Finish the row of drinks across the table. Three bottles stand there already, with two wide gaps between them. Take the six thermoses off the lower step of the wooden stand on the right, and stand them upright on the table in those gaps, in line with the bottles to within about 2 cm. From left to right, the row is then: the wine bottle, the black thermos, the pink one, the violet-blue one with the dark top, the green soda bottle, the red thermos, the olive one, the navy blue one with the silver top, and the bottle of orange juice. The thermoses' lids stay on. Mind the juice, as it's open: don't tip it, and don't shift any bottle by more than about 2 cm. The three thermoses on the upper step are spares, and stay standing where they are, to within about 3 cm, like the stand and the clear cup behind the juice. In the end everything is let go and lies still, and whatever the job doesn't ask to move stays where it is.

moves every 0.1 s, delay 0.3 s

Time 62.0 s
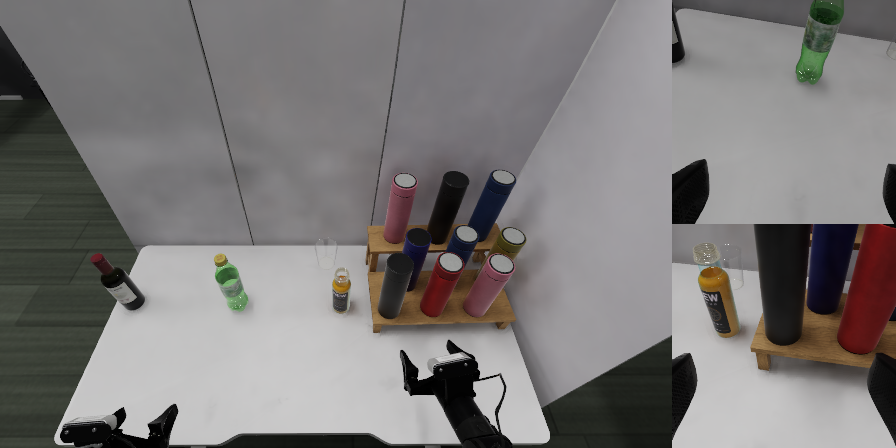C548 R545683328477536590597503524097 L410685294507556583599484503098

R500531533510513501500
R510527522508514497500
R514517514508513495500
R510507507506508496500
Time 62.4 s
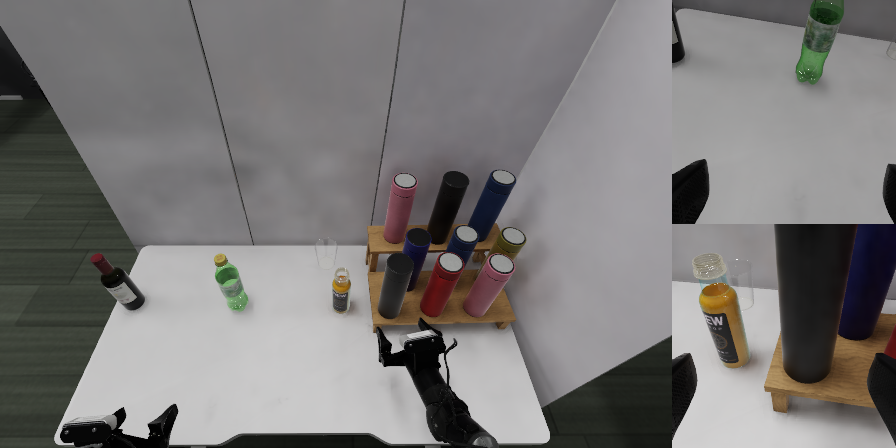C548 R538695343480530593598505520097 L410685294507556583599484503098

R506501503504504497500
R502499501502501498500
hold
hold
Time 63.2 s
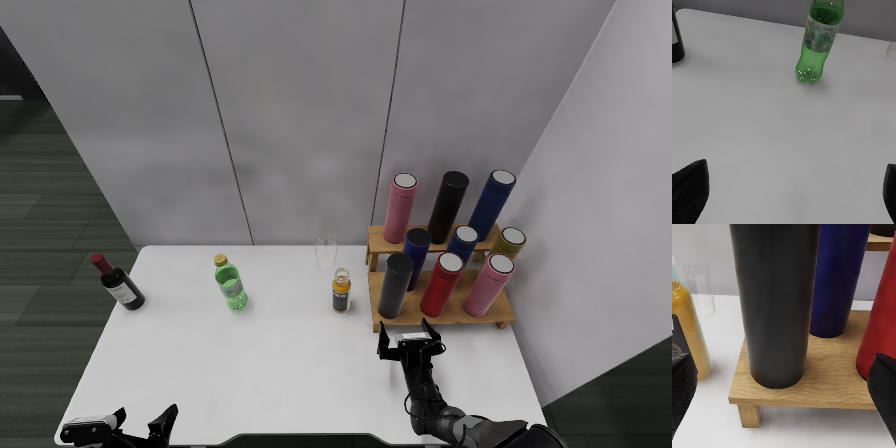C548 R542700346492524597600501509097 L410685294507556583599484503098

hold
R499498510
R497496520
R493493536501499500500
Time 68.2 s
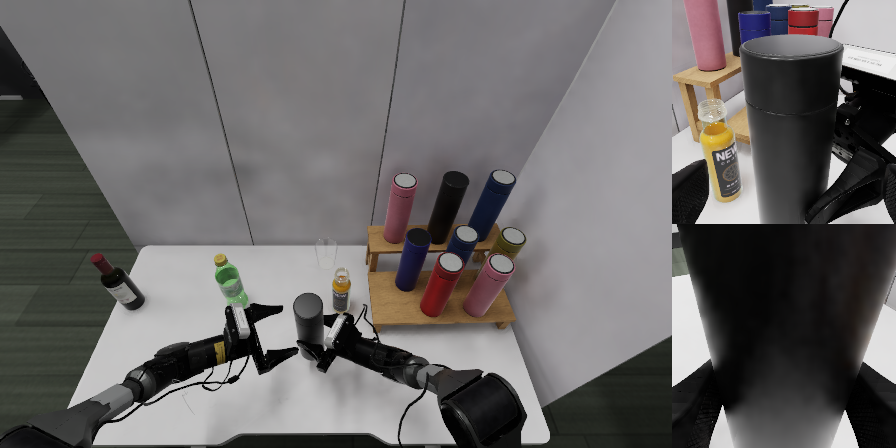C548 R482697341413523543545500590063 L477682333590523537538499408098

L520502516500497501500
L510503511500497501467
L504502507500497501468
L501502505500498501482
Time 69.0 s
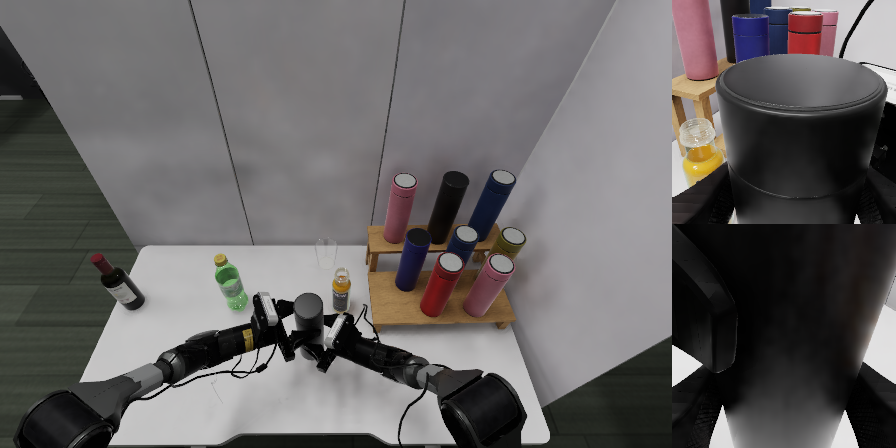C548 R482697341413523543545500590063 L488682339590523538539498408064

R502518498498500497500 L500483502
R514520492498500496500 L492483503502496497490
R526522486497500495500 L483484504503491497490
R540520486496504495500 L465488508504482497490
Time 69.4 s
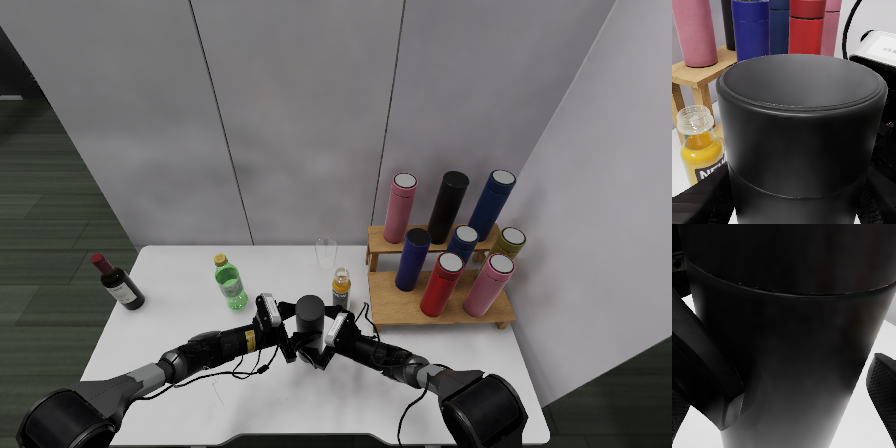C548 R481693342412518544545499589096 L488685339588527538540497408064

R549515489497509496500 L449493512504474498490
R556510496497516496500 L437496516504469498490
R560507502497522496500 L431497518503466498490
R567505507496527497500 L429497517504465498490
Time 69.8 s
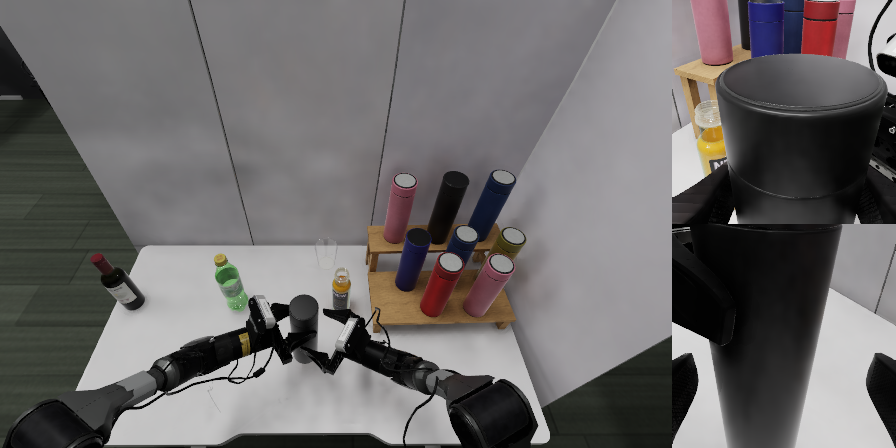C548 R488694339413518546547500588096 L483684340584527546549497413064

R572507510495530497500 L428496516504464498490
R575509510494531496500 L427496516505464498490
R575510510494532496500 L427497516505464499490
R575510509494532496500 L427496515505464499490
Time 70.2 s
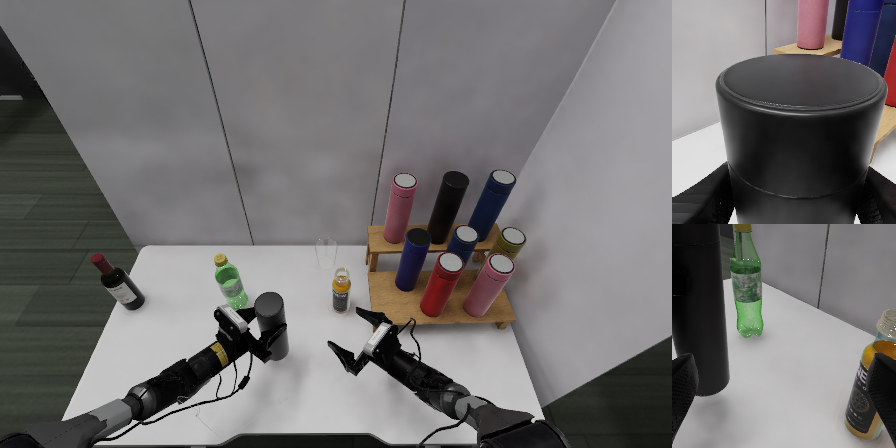C548 R510688340429514569570499572096 L460688345559527576579498439064

R575511509493532497500 L426494514506464499490
R575511508493532498500 L425493514507464500490
R575511507492532498500 L424494513507464501490
R571512506492530498500 L424497512505464502490
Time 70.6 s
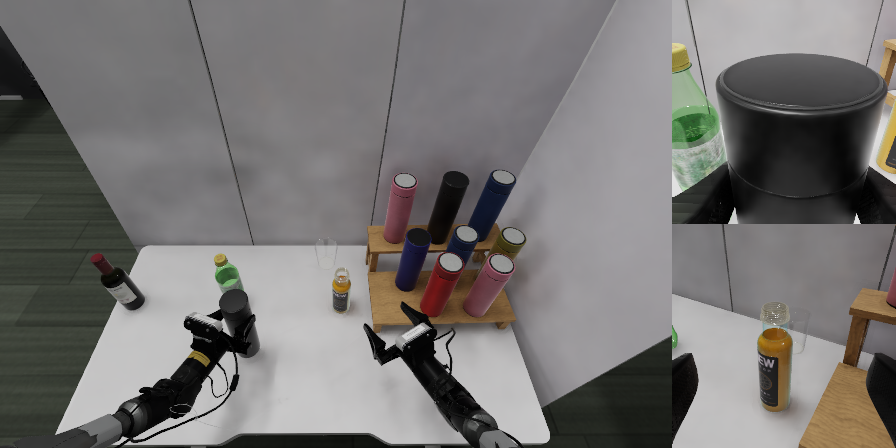C548 R531683344453512588588499547096 L441691349531528591595498469064

R568513506492529498500 L424499511504464502490
R554512505493523498500 L425499510504464502490
R542511504493518498500 L426496511505465502490
R524514501493510499500 L428495510505466503490
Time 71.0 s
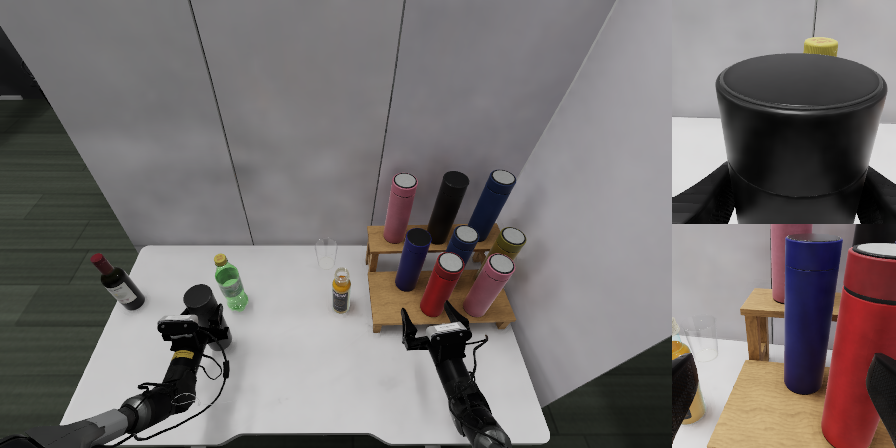C548 R557680347490512599599500510096 L415694354489527596599499512064

R512517499493504498500 L431495509505467503490
R505519498493501498500 L444494507504473503490
R502519498492500498500 L455493504504478503490
R501519498493500498500 L472491502503487503490
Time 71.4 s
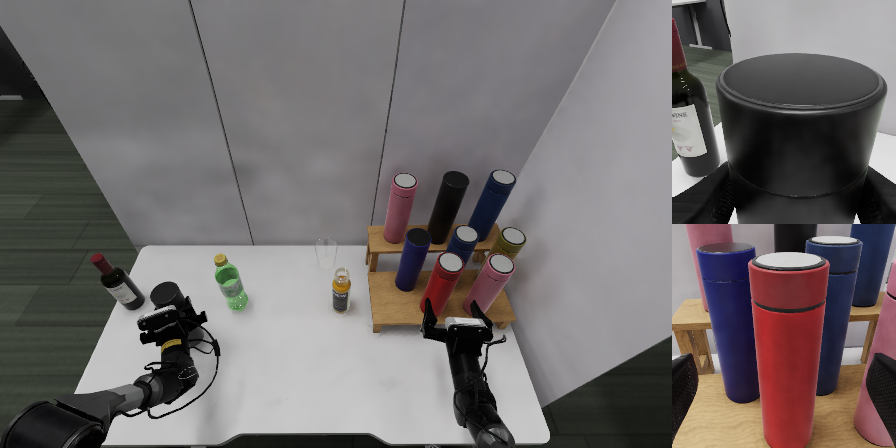C548 R567678348506511599600502494096 L393697359455526585588500547064

R501519498493500498500 L484490500503493503490
R501516498494500498500 L491489499503496503490
R500515498494500499500 L493489500503497503490
R500512498496500500500 L494488500503498503490
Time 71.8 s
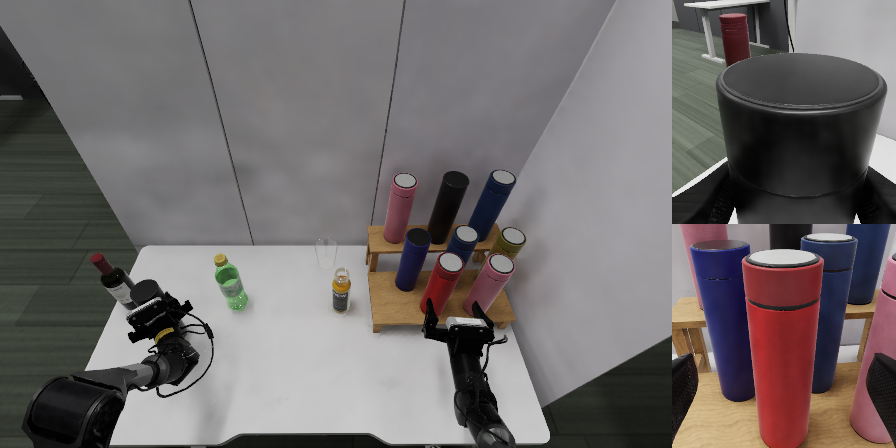C548 R568679348506512599600500494096 L383698360441526576579500561064

R500507499 L494488500503498503490
R500503500 L495490500503498502490
L496492500503499501490
L498495500
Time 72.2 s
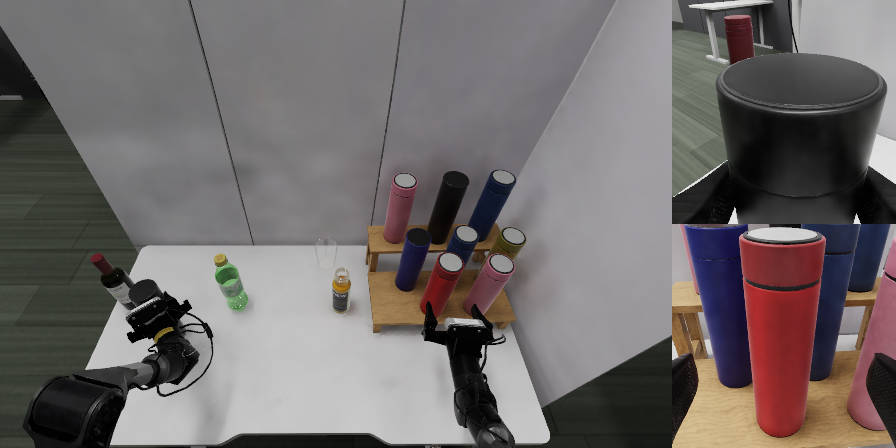C548 R568682347506517598600500494096 L383697360440524576578501562064

L499497500
L501498500
hold
hold
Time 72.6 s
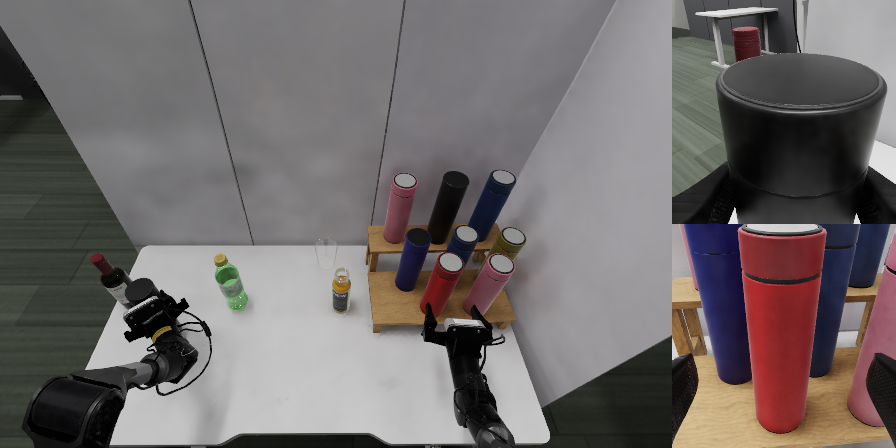C548 R568683347506517598600500494096 L381696360438522575577501563064

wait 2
R500498509 L492502511
R501497519 L482503521
R502493534 L472505533500500500490
R502489545 L469509540500500499490
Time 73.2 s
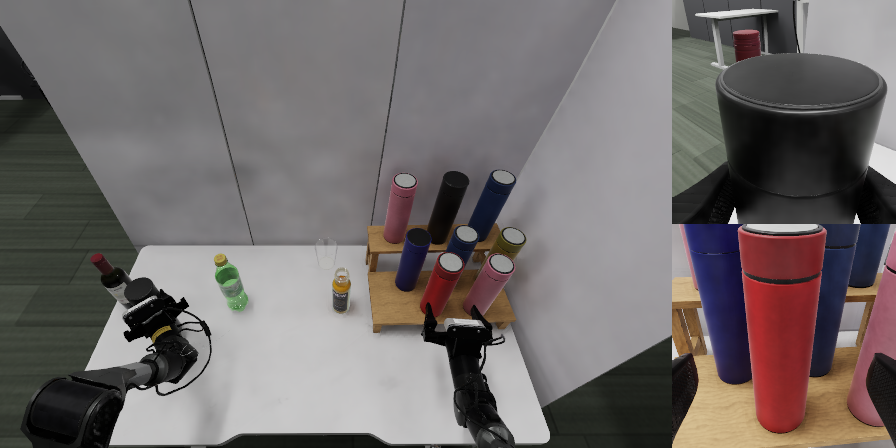C548 R568683348506518598600500494096 L381695360438521576577500563064

R502489549502500499488 L468512542
R502491548502500499488 L468514542
R500493538502500499493 L474512534
R499493529 L480510526
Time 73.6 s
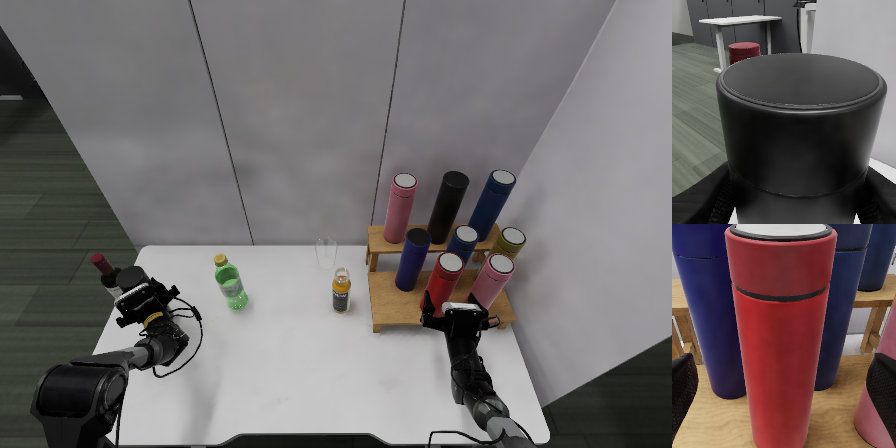C548 R569684360506519598600500494091 L370695372437519575576499565064

R499493517502500500467 L489511516
R499493510502499500467 L494512510
R498493506502499500482 L498514505
R499494505502500500489 L499514503
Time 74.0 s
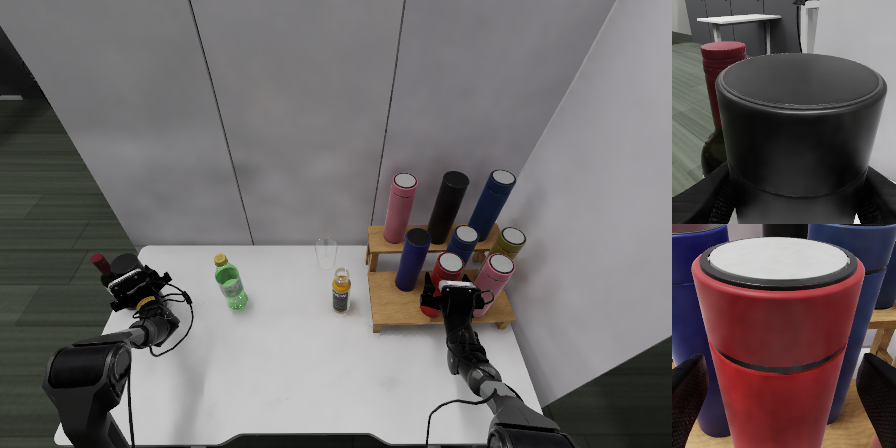C548 R570684370507519598600499493077 L363698381437520575577499564064

R499494505502500500489 L499509502499500499514
R500494505501500500489 L499505501499500499510
R500482504 L499506501499500499505
R499469504 L500510499497500498500
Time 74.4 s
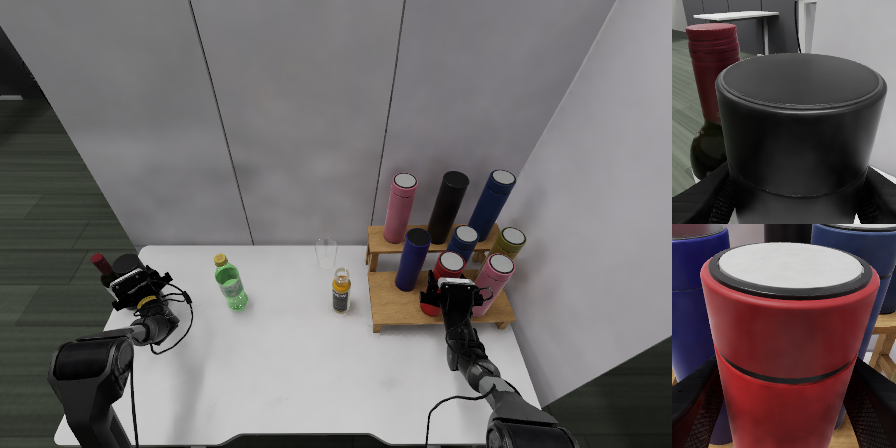C548 R570683371506519598600499494064 L363700383438520576577499564068

R493466501502499500490 L507511492497500497500
R487463498504498500490 L513512484496500497500
R470465495507494500490 L522511473497500497500
R456469491507491500490 L528510466497500497500
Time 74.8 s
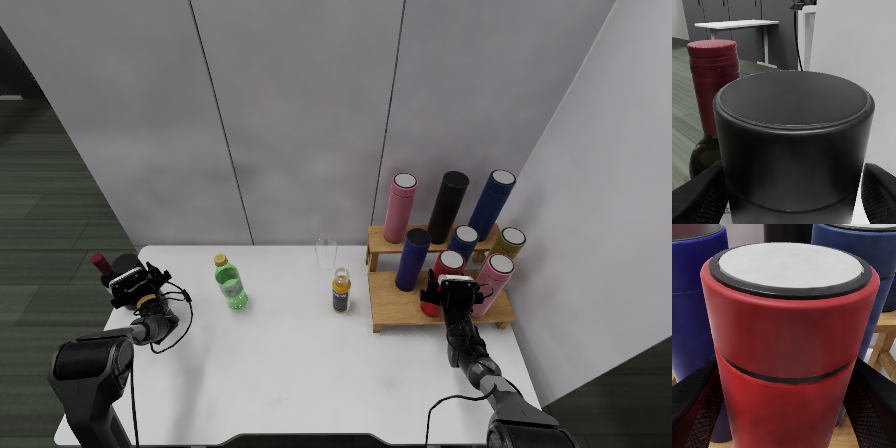C548 R570683371506524597600499494064 L362698383438517576577499564074

R439473486507488500490 L526505467496504497500
R428478481506486501490 L521501470496508497500
R423480479506485501490 L524493467495517497508
R422480480506485501490 L531488463493524497508
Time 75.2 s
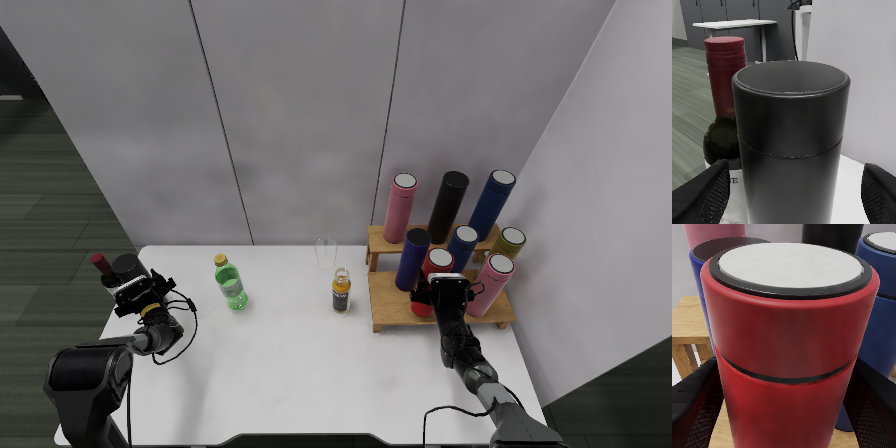C548 R559679370499523597600499502064 L369698376439518577578499562074

R422478482507485502490 L534487460491528497510
R422476484508485502490 L534489460490529497507
R424480489508485503490 L530495465489525498507
R425482492508486503490 L526501470489521498500
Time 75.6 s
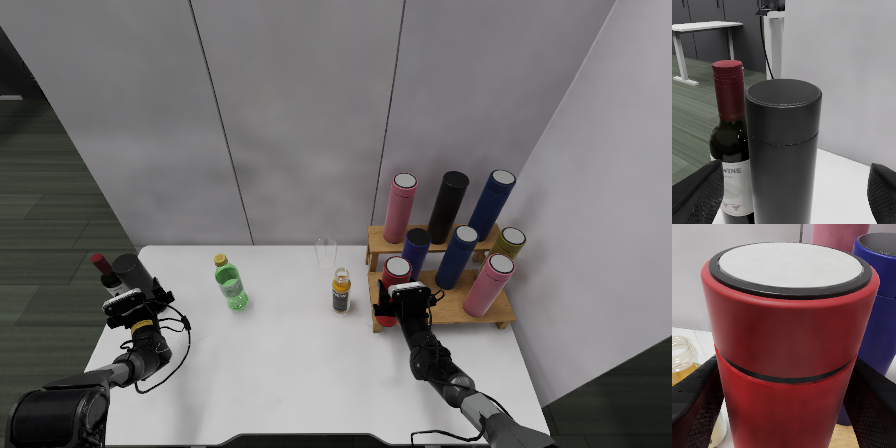C548 R529680362478525594597499523064 L377688363457518589590498543084

R426493495507487503490 L520505475490516499500
R427503496507487504490 L516507477491513498500
R428512498507487505490 L514507479491511498505
R428516499507486506490 L511507479491510498505
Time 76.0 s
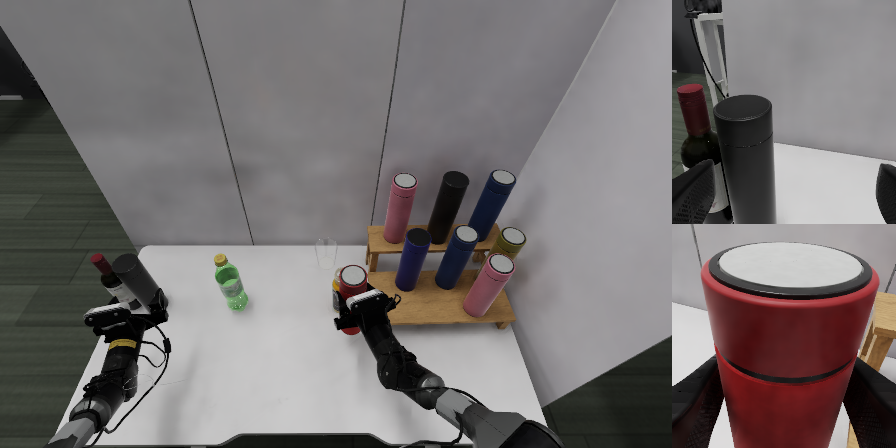C548 R507682359463524590592498539064 L385680354480521596598500520090

R428511499507486506490 L510506480491509498505
R428506499507486506490 L510503481493509498500
R439493499507488507490 L506502488495506498500
R450483500507491507490 L502503494497502498500
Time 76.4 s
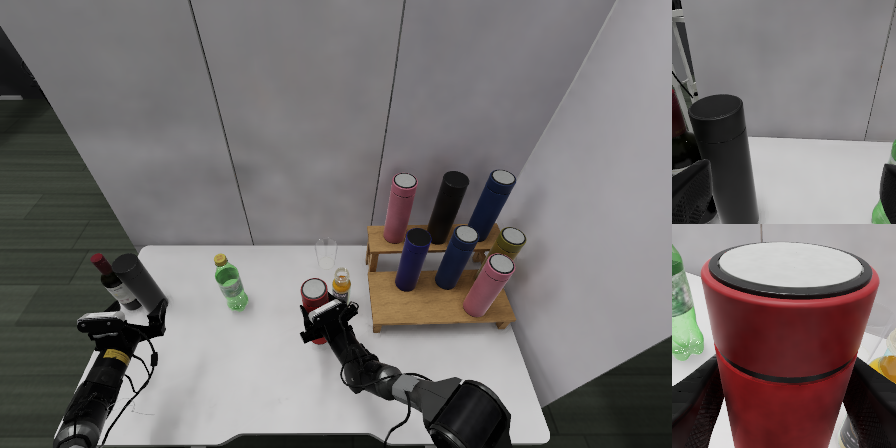C548 R484696358450526583585498552064 L390678348494525597600502505095

R469480500506494506490 L497504498
R482481500504497505490 L494503500499497499500
R490480500504499505490 L494504500499497499500
R492480500503499504490 L494504500499497499500
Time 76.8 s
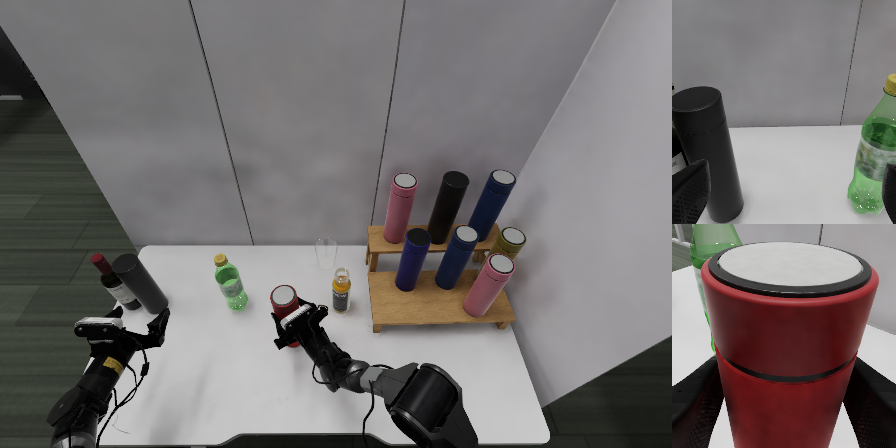C548 R466701358439522576578498563064 L393677344503528596600501496097

R493480500503499504490 L494504500499497499500
R493481501503499504490 L495504500499497499500
R495482501503499504490 L495504500
R497484501503500503490 L497504500
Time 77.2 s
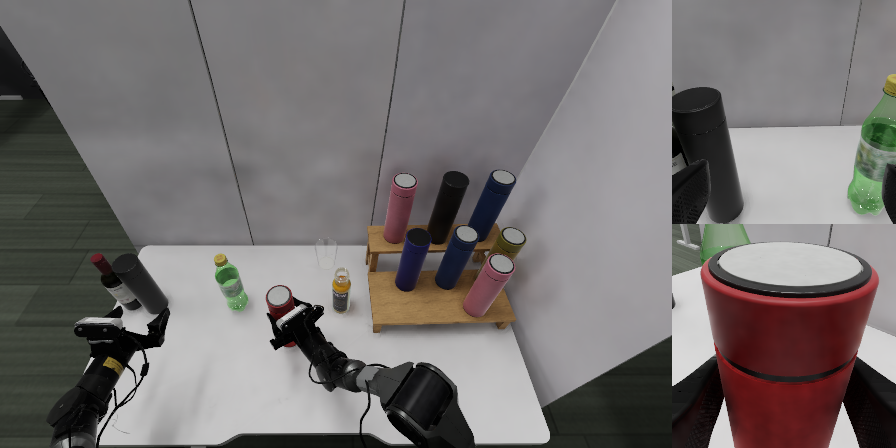C548 R465701358439522576577498563064 L393677344503528596600501497097

R498488500503500502490 L499504500
R499491500 L500503500
R500494501 L501502500
R501496501
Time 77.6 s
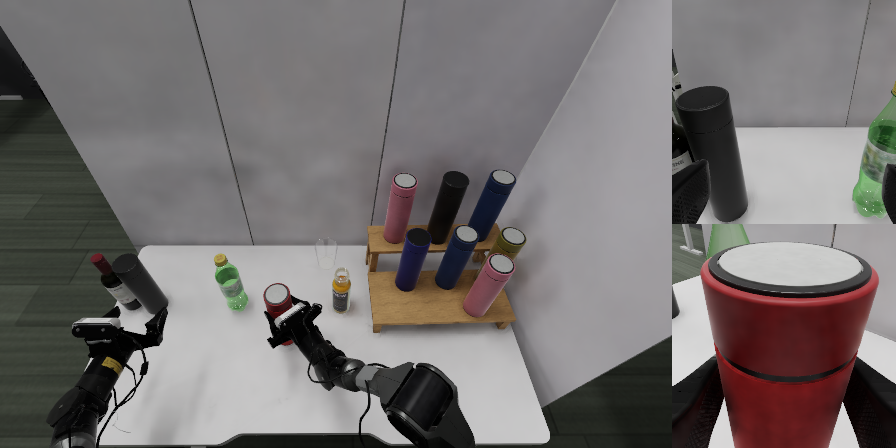C548 R463698358438520576577499564064 L392677344500528596600501499097

R501497501
R501498501
hold
hold
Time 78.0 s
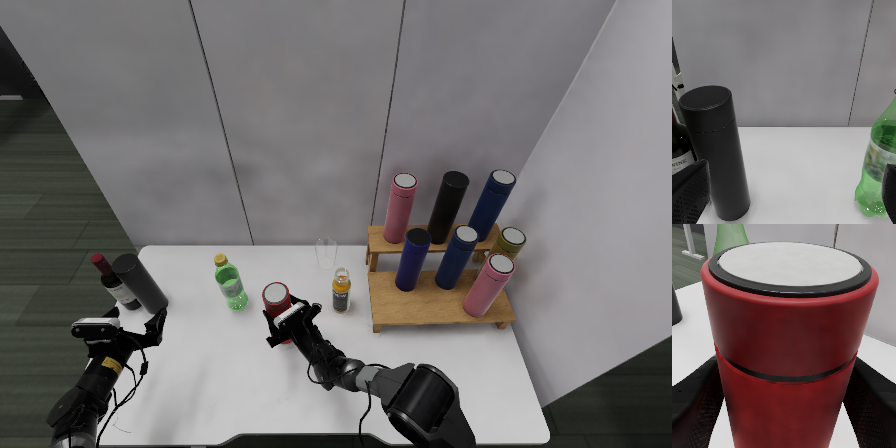C548 R463697358438519576577499564064 L391677344500528596600501500097

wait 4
R491501511
R482502522
R473505533
R469511539498500497490
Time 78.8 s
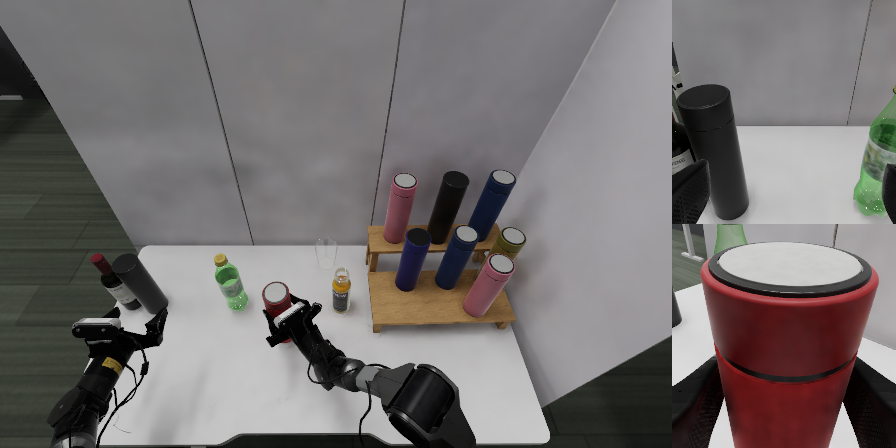C548 R463696359438518576577498564064 L392678344500529596600501500097

R469517541498500496490
R469519541498500496490
R475517533497500497490
R481515525497500497490
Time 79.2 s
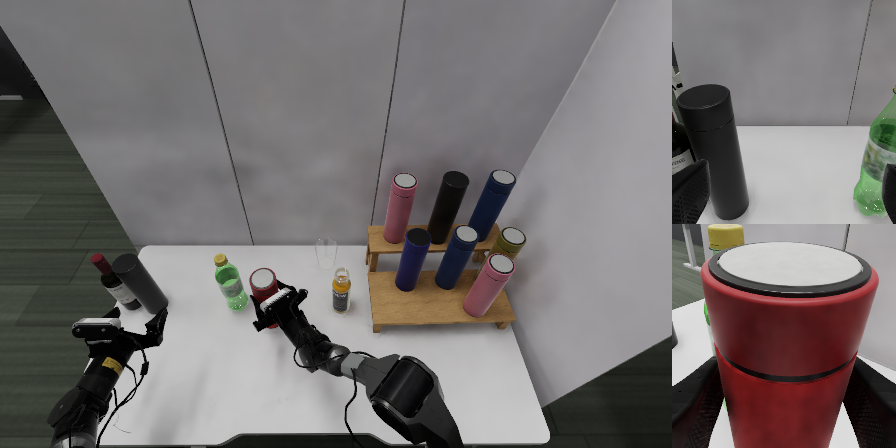C548 R453695369437515576577498564064 L392678344500529596600501500097

R490515516497500498490
R495515509498500498490
R499517505498500498490
R501517503
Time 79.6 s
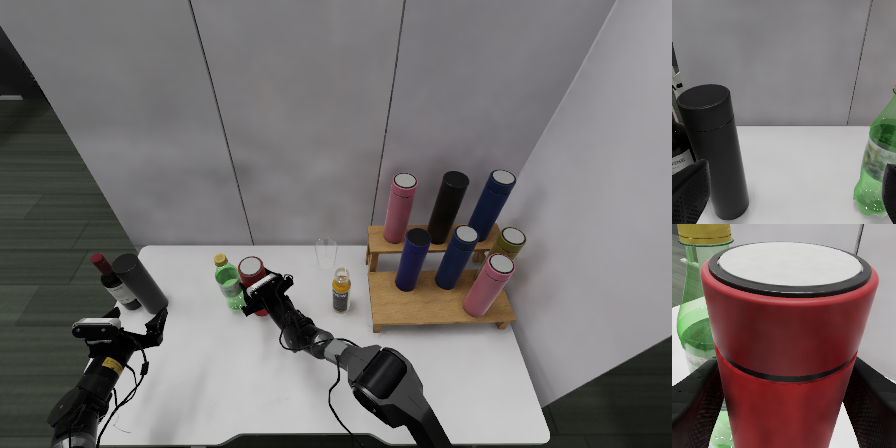C548 R444699380437516576577498564064 L392678344500529596600501500097

R502512502498500499514
R502509502498500499511
R502509502498500498506
R502515501496499497500
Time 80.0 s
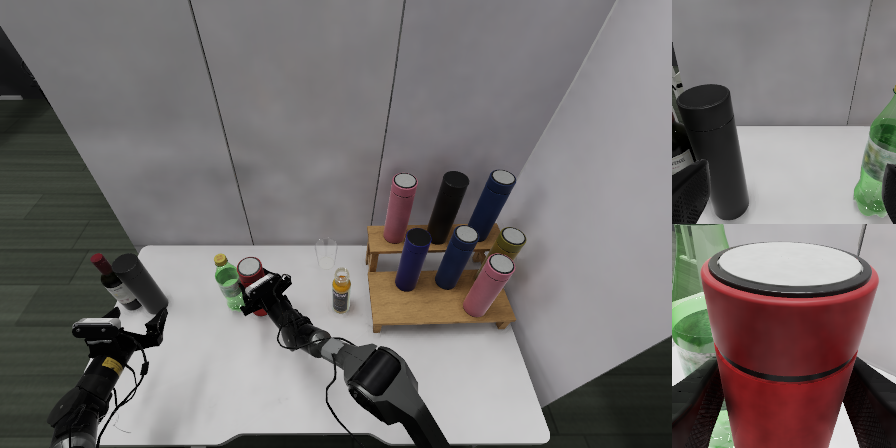C548 R443701380437517576577497564066 L392678344500529596600501500097

R508519492496499496500
R514521484495499496500
R524518472496499496500
R530515463496499497500
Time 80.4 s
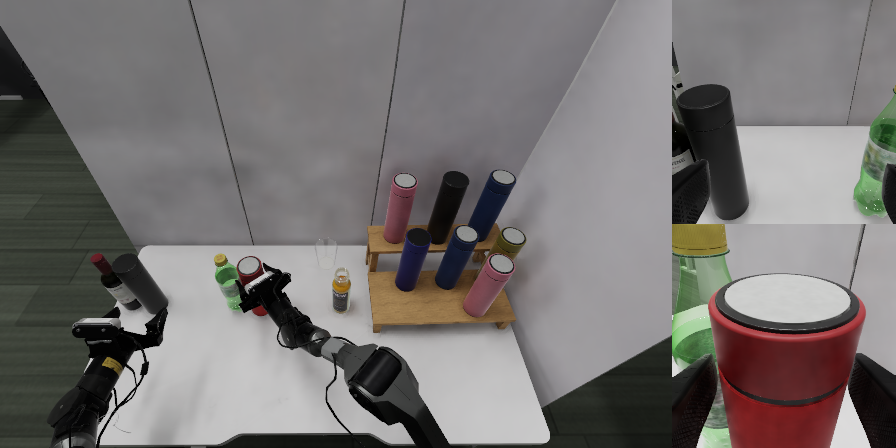C548 R443698381437513577577497564074 L392678344500529596600501500097

R545514456496501497500
R556514452497503498500
R567515455497506497507
R574514462496509498507
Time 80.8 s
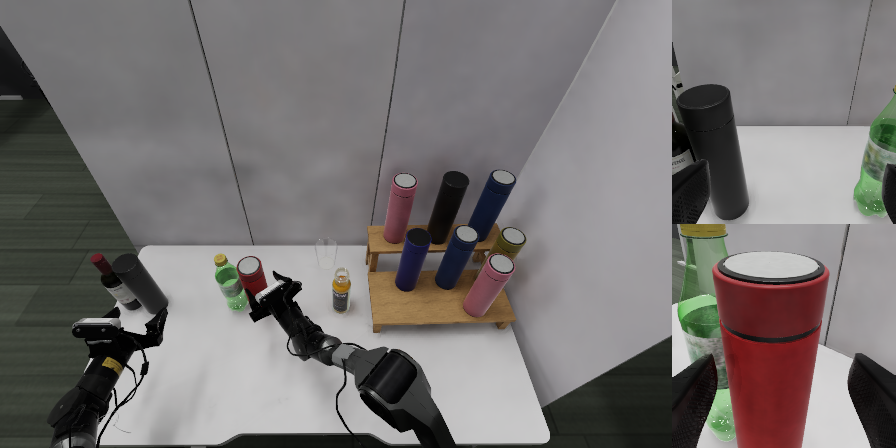C548 R454698372439515577578497562074 L392678344500529596600501500097

R580514472495512498507
R584514479495514498500
R587514484495515498505
R588515485494516498500
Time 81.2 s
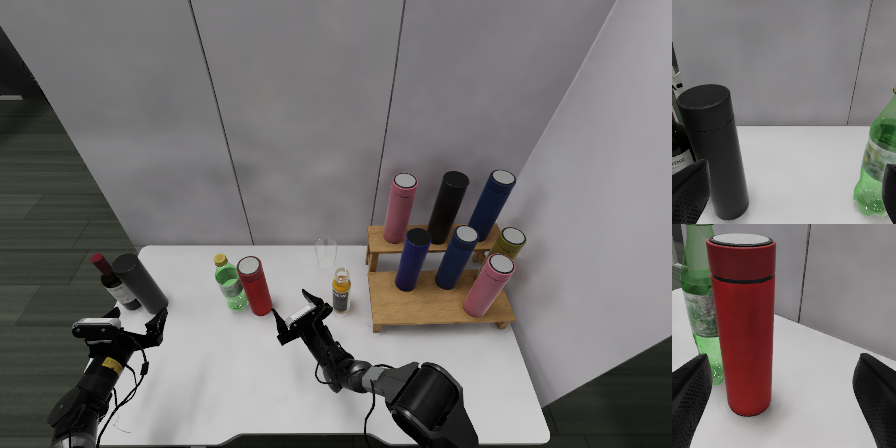C548 R476696357445514582583496556082 L392678344500529596600501500097

R588515486494516498505
R588515487494516498500
R587515488494516498500
R585515489494515498500
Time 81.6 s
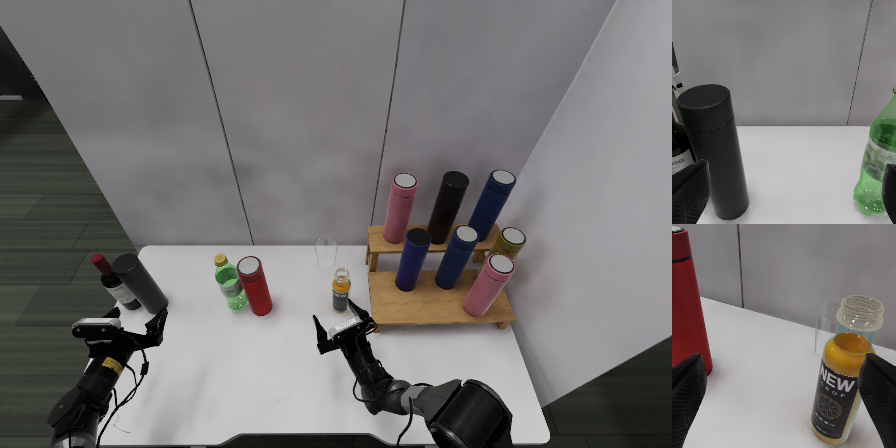C548 R501695353458515590590497543087 L392678344500529596600501500097

R584515490494514498500
R583515491493514498500
R582517492492513499505
R580520493491513499505
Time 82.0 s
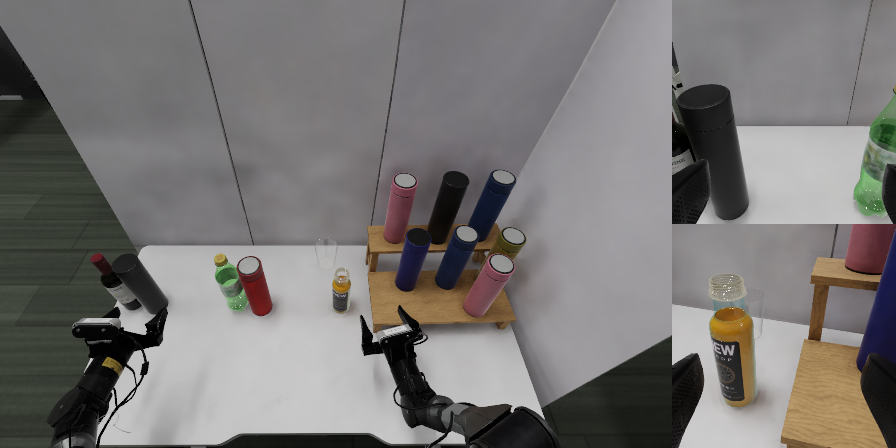C548 R536694350480515597598497521090 L392678344500529596600501500097

R579521494490513500500
R578521494490513501500
R577519495491513502500
R575518497492512502500
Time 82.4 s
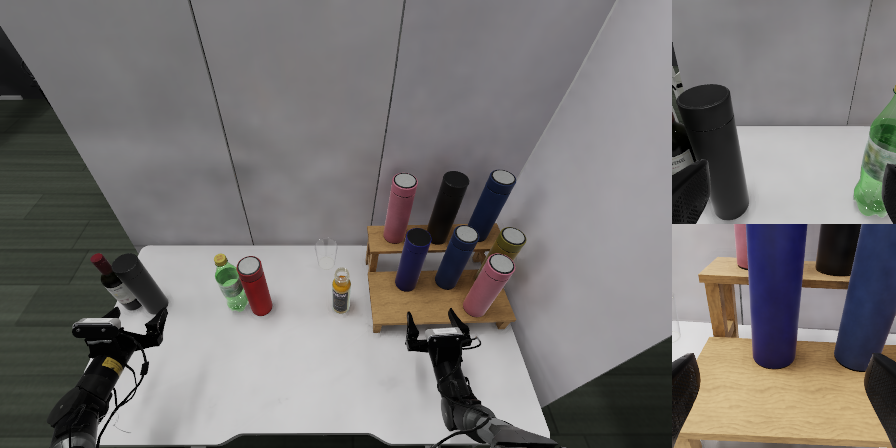C548 R561693349496515599600497505094 L392678344500529596600501500097

R560520498491510503500
R545520498492508503500
R525520497492505503500
R512520497493503503500
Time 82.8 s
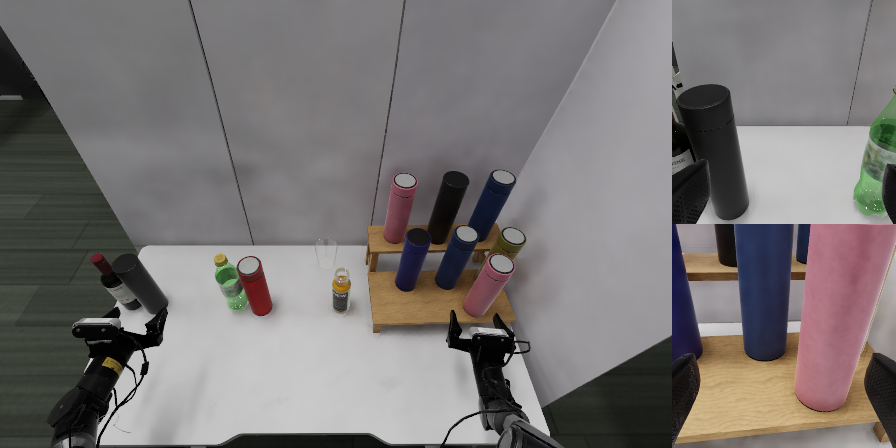C548 R590693348512517598599497488094 L392678344500529596600501500097

R504520497493501504500
R502520497493501504500
R501520497493501504500
R501520497493501503500
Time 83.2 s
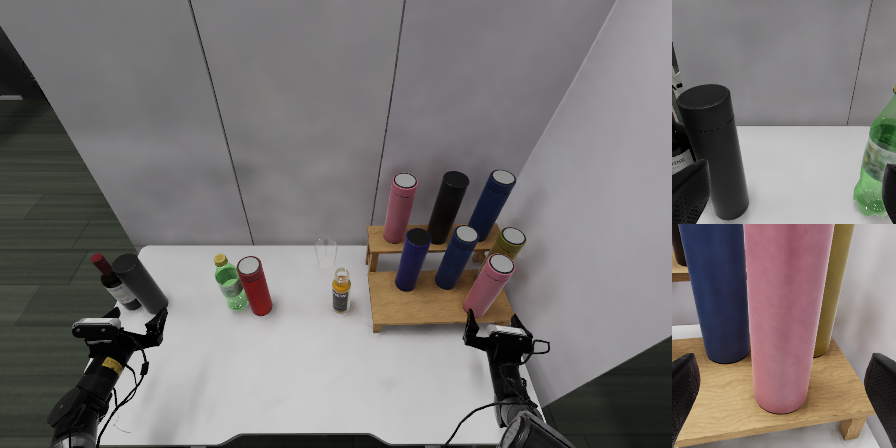C548 R596693348516517597599497485094 L392678344500529596600501500097

R501516497494501503500
R500511497496501502500
R500506498
R499504498
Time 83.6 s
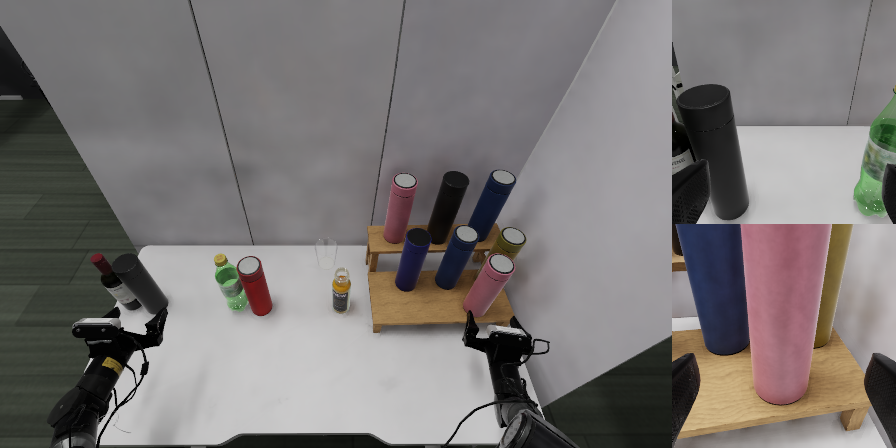C548 R596696348516521597599498484094 L392678344500529596600501500097

R499503499
R499502499
hold
hold
